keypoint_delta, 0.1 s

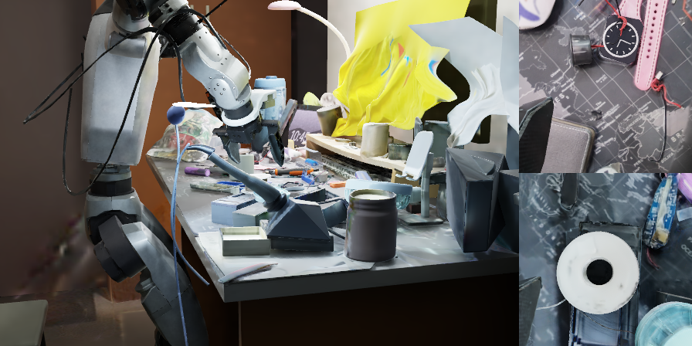R -4 176 1100, 28 83 48, 86 0 -51, 81. L -73 154 1629, 40 90 -18, -44 2 -90, 74. Camera 273, 0 18 98, 100 1 0

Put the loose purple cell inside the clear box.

R507467474483487513496498518 L499511467425513509492511468
